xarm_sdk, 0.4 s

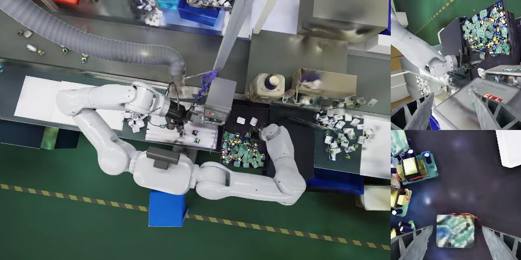R 279 -438 80, 1 24 -97, 94 -32 -7, 49. L 238 -84 485, -1 -84 -55, 13 54 -83, 40. Camera 124 -97 1142, 10 2 -100, 23 -97 0
right.set_servo_cartesian([278.6, -438.5, 80.4, -175.6, -13.4, 70.0])
right.set_gripper_position(509)
left.set_servo_cartesian([237.9, -84.4, 484.8, -123.5, 6.2, 175.4])
left.set_gripper_position(408)

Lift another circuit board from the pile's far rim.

right.set_servo_cartesian([276.1, -437.0, 72.6, -175.0, -13.3, 69.3])
right.set_gripper_position(221)
left.set_gripper_position(407)
